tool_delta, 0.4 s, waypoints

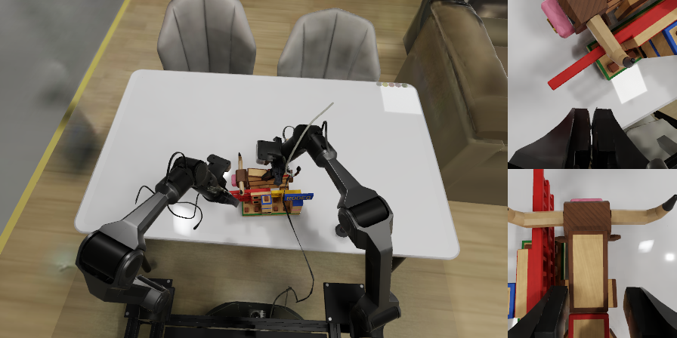R 39 832 487, -48 88 2, 2 -2 100, 39. L -90 826 386, 26 96 13, 83 -15 -54, 0. Camera 960, 0 86 51, 100 0 0

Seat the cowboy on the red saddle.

R501547414465496545493 L500503495500501502500
